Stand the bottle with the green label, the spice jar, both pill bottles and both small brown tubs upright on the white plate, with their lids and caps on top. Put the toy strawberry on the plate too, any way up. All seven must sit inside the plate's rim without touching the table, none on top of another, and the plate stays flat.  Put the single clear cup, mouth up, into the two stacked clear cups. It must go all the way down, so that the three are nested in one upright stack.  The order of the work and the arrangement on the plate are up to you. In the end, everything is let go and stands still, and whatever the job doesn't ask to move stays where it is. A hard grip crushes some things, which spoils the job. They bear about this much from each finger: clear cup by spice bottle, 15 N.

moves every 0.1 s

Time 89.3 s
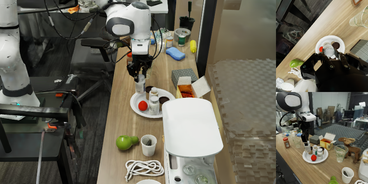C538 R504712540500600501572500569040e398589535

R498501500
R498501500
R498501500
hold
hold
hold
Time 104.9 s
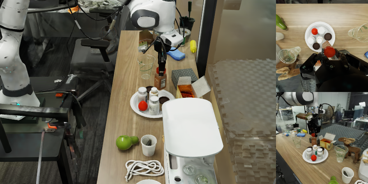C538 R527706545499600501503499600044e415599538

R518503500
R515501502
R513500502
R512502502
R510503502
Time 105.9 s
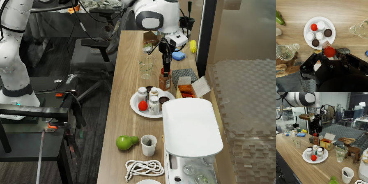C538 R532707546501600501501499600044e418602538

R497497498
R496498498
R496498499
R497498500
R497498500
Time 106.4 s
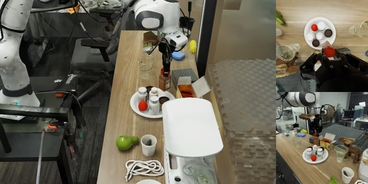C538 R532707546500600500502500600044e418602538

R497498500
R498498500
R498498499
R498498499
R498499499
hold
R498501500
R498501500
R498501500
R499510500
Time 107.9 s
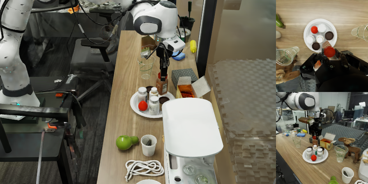C538 R529714545498600500502500600044e419602538

R505529496
R505526495
R504521495
R504518495
R505514496
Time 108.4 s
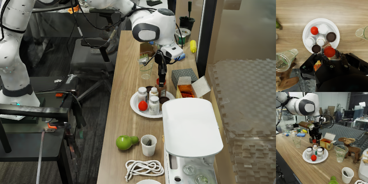C538 R527720544498600499503501600044e420604539

R505512497
R506510498
R507509499
R508508499
R508507499
R508507499
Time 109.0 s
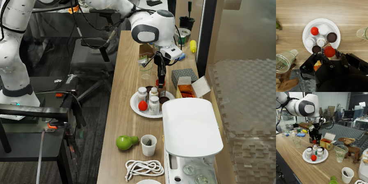C538 R527722543499600499503501600044e420604539

R508507499
R507507499
R505505500
R504503501
R503500502
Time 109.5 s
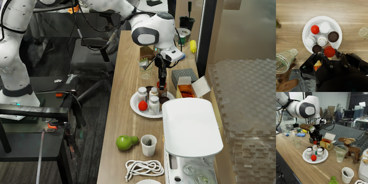C538 R528724543500600499502501600044e421605538

R503499503
R502499503
R502499502
R502499501
hold
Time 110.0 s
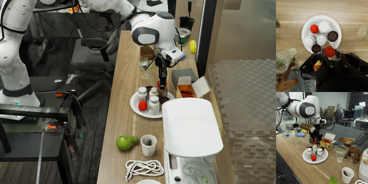C538 R529723543500600500502500600044e421605538

hold
hold
hold
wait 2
R499499500500500501516
R499499500500500501516
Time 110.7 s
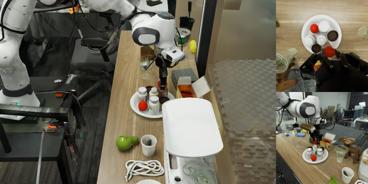C538 R529723543501600500502500600047e421605538

R498500500500500501516
R498500500500500501509
R498501500
hold
hold
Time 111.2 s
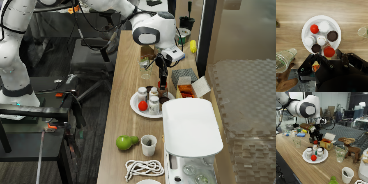C538 R529723543500600500502500600059e421605538

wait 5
R499484503
R499468505
R491458527500500499500
R482454548500500497500
R472465569499501497489
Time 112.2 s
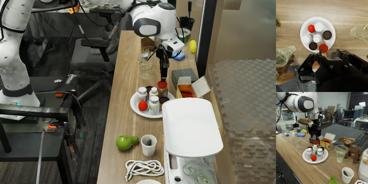C538 R529714552501600502500498600059e418602540

R464479579498502496489
R459495579498502497490
R460505575497502496500
R465511564497502495500
R470512555497502495500
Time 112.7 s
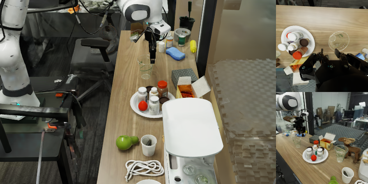C538 R517713584502600502500498600048e412599548

R476510541497503495500
R481507530498503495500
R488504515498503496500
R493501503498502496500
R497499496498502496500
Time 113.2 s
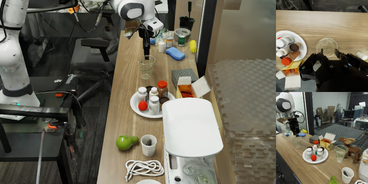C538 R512716595504600501500499600048e410599552

R498499494498502496500
R497499494498502497500
R497499494498502497500
R496498495499501497500
R496497497
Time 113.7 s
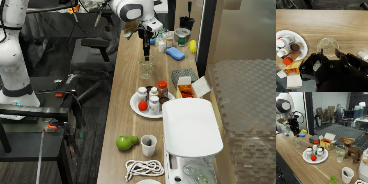C538 R512717595506600500501500600048e410598551

R496496498
R497497499
R499498500
hold
hold
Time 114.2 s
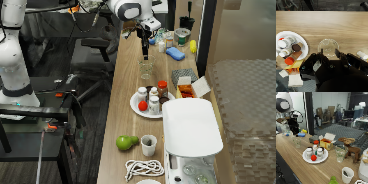C538 R511715594507600500502500600048e408597551

R502502500
R502502500
R502502501
R502502501
R502502501
R502502501
R502502501
R502502501
R502502501
R502501501
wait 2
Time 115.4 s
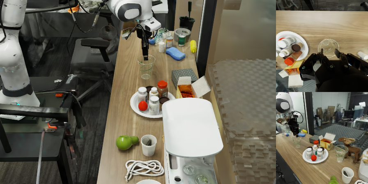C538 R511716594507600500502500600048e408597551

R502499501
R502499501
hold
hold
hold
hold
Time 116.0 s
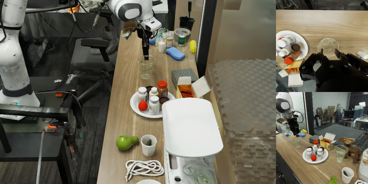C538 R511716594507600500502500600048e409597551

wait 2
R499503500
R500506500
R500507500
R501509500500500501510
R501509500500500500510
R502509500500500500509
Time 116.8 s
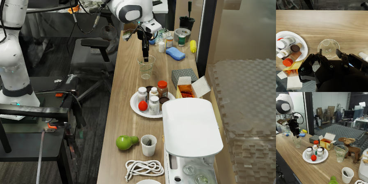C538 R511718594506600499502500600058e410598552

R502509500
R502509501
R502509501
R502509501
R502510500
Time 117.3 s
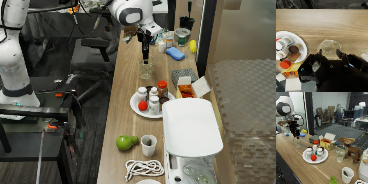C538 R511722594506600499501501600058e411600552

R502509500
R501509500
R500509500
R500508500
R500508500
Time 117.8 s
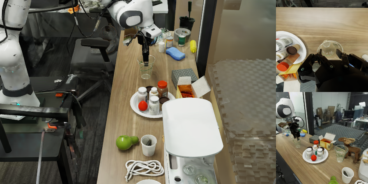C538 R511725594506600499501501600058e413601553

R500509500
R499508499
R499511499
R498513499
R498515499
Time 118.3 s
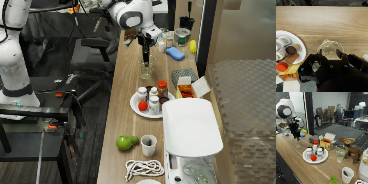C538 R512726594506600500501500600058e413601553

R498514499
R497514499
R497514499
R497514499
R497514499
R497514499
R497514499
R497514499
R497491498
R497468498
R500444485
R501422472
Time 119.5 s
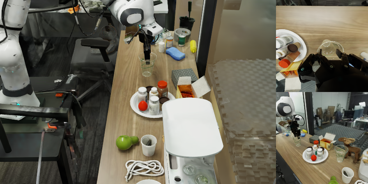C538 R514719594507600499502500600057e411600552

R505418449
R507424432
R509441418501499500500
R510457412
R511471412
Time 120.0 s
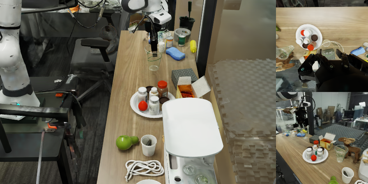C538 R521695566509600498503502600057e404593542

R512479413502499501500
R514485414503499501500
R516488415503498501500
R518492415503498501500
R522496415502498501500
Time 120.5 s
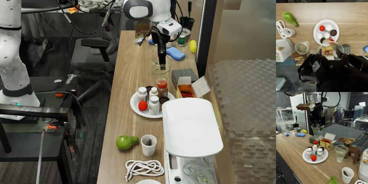C538 R528689530510600499503501600057e406593534

R524502415
R527505415
R527508420
R526509425
R523508441
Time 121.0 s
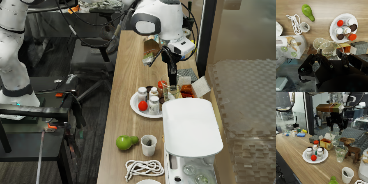C538 R536691497509600499503501600057e416600526

R520507454
R515504475
R510501490
R506499499
R503498503503499500500
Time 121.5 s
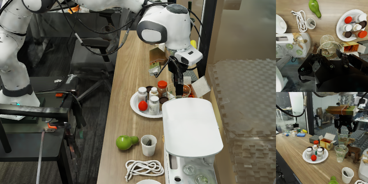C538 R541693488509600499502501600057e421605522

R501497503503499500500
R500498502
hold
hold
hold
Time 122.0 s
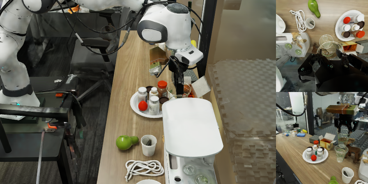C538 R541692488509600501501499600057e422605522

hold
hold
hold
hold
hold
hold
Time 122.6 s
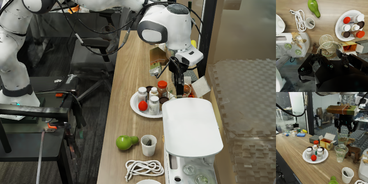C538 R541692488508600501501499600057e422606522

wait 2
R500508500
R501517500
R501528500
R501537499
R502543499
R501545500
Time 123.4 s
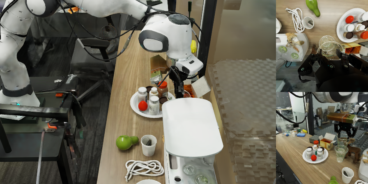C538 R541703488507600502501498600057e425609521

R500542500
R499539500
R499533500
R499528500
R498522500
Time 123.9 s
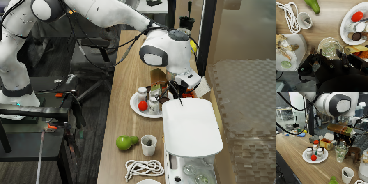C538 R541716488507600502502498600057e428613521

R498519501
R498515501
R498513501
R497510501
R497509501
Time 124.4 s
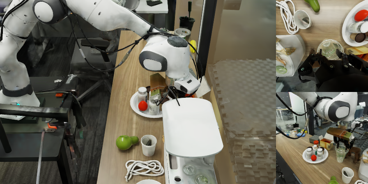C538 R541721488507600502502498600057e429614521

R497506501
R498504500
R498503500
R498502500
R498502501
R498502501
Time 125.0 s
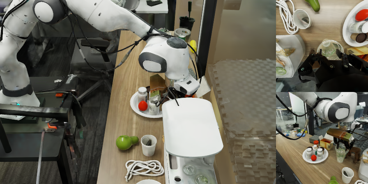C538 R541722488508600501502498600057e429614521

R498502501
R496502501
R496502501
R496502501
R496501501
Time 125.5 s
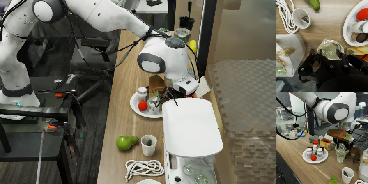C538 R541722488509600501501499600057e429614521

R497501501
R498501501
R501500501500500500487
R503499500500500500487
R503499500500500500488
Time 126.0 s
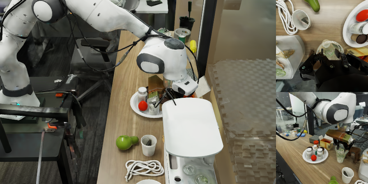C538 R540724488508600501501498600046e429614521

R505496499
R507494498
R500500500500500500500
hold
hold
R504496499
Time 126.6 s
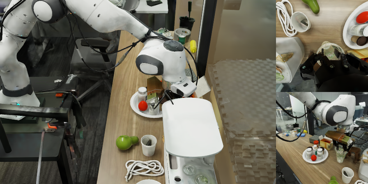C538 R539725489507600502501498600044e429614521

R505494499
R505494499
R504495500
R504495500
R509482498500500498500
R513470497
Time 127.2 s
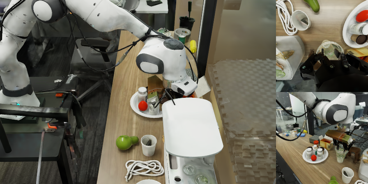C538 R541723489509600501501499600044e428613521

R509459497
R501453498
R489448501
R480445503
R469448507499501502539
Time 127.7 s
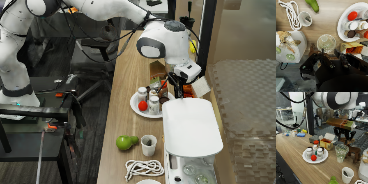C538 R542704490513599503500497600045e423607521

R460453511498501503539
R456467513498501503537
R455477512498502504528
R464490507498502504520
R473498502498503504512
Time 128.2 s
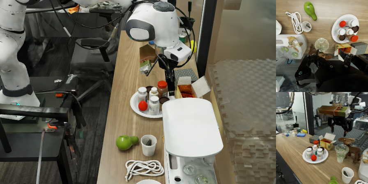C538 R533691495513599504499497600081e413598524

R481503498498503504500
R487504496497503503500
R490504495497503503500
R491503495497503503500
R493501497498502502500
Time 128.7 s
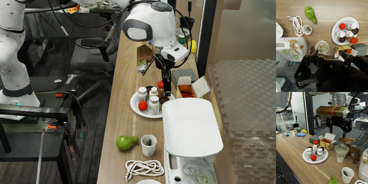C538 R530692494511599502500498600083e411597524

R495500498
R497499499
R498499499
hold
hold
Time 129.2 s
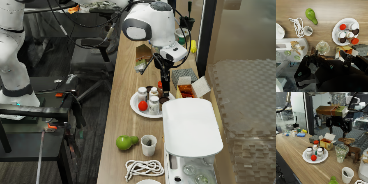C538 R529692494510599501501499600083e410596524

hold
hold
hold
hold
hold
